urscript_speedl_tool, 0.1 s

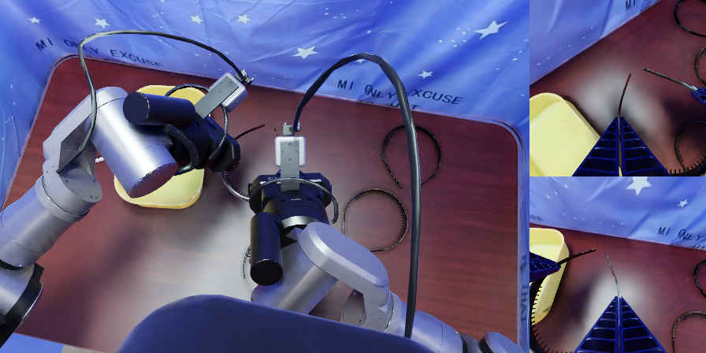R 39 735 263, -4 65 76, 100 0 5, 4. L -56 736 311, 41 83 38, 70 -2 -71, 5. Camera 878, 0 95 32, 100 0 0

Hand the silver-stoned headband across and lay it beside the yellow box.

speedl(in_tool([0.000, 0.000, 0.000, 0.00, 0.00, 0.00]), a=5) # right
rq_move(196) # right
speedl(in_tool([0.000, 0.000, 0.000, 0.00, 0.00, 0.00]), a=5) # left
rq_move(255) # left
